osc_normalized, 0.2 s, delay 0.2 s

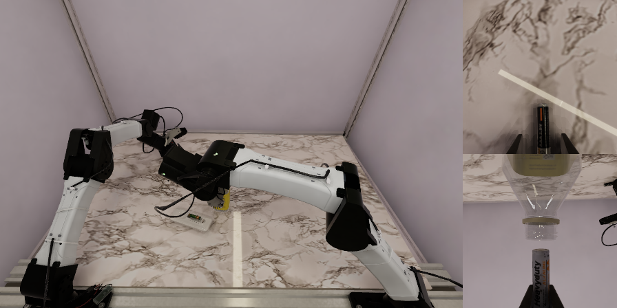R 297 35 216, 88 -12 -45, 12 99 -2, 13. L 578 233 14, 31 -59 -74, -88 -48 2, 31. Camera -160 8 636, 76 -1 -65, 0 -100 2

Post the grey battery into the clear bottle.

[0.000, 0.003, -0.039, 0.000, 0.000, 0.000, 1.00, 0.000, 0.000, 0.000, 0.000, 0.000, 0.000, 0.34]
